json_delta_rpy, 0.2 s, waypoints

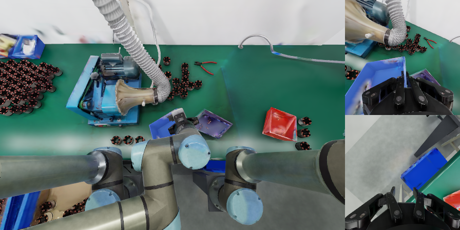R 41 -721 111, 1 0 -100, 72 70 1, 59. L 325 -39 184, 51 2 -86, 34 -92 19, 7. Camera 150 6 788, 32 0 -95, 0 -100 0

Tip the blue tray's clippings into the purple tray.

{"right": {"position": {"x": 0.1, "y": 0.1, "z": -0.2}, "rotation": {"roll": 0.0, "pitch": 0.0, "yaw": 0.1}, "grip": 0.66}, "left": {"position": {"x": -17.0, "y": -10.1, "z": -73.0}, "rotation": {"roll": 19.1, "pitch": -4.5, "yaw": -7.2}, "grip": 0.00}}
